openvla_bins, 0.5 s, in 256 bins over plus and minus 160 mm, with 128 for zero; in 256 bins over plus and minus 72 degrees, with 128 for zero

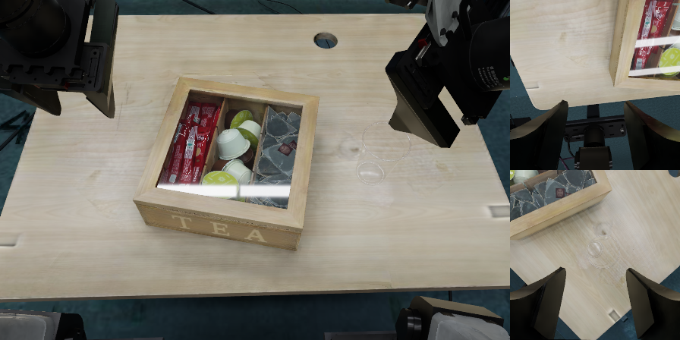R 173 -80 430, -47 -8 88, 59 -77 24, 66. L -197 -76 447, 5 21 98, 100 7 -7, 61. Camera 557, 1 -52 -85

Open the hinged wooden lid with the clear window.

98 180 146 173 110 87 163 160 169 171 108 130 138 134
